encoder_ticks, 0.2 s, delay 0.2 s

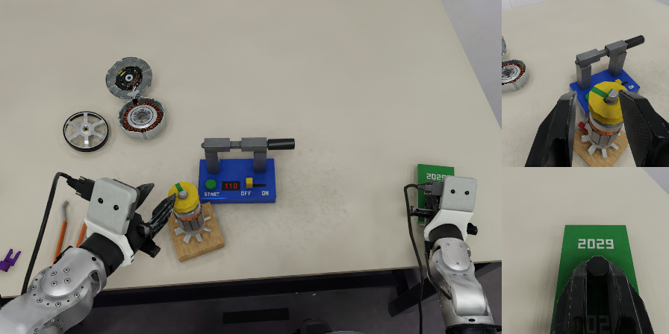R joints 11 -31 -15 -3 30 17 -12, 287 -377 37, 84 -45 -32, -43 -89 13, 16. L joints -44 86 -43 -30 -90 18 4, 322 92 196, 70 -62 -35, -66 -75 0, 32. Camera 60 31 687, 48 -12 -87, -25 -97 0
2170,1693,1878,2019,2392,2245,1912,16,1548,3029,1563,1706,1027,2250,2097,32

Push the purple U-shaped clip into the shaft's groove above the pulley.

2160,1671,1866,2018,2419,2295,1916,0,1748,3213,1556,1609,906,2006,2322,28
